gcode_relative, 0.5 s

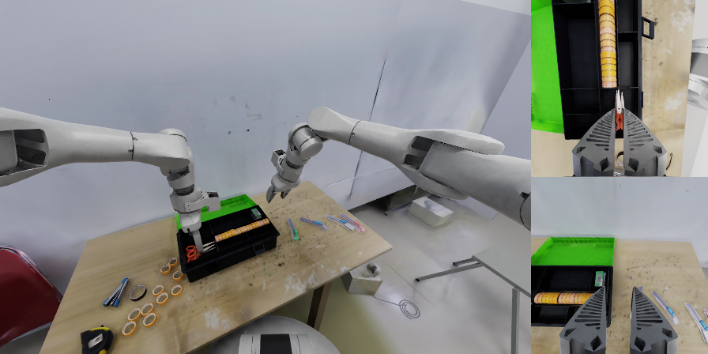R 537 -18 191, 41 20 -89, 44 -90 0, 58. L 361 262 113, 0 0 -100, -91 -42 0, 16. Base. Camera -120 26 672, 87 0 -50, -1 -100 -1

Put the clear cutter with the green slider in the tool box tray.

T1 G91 G1 X0.0 Y0.0 Z0.0 A0.0 B0.0 C0.0 S59.3
T2 G91 G1 X0.4 Y0.0 Z0.0 A0.0 B0.0 C0.0 S27.5
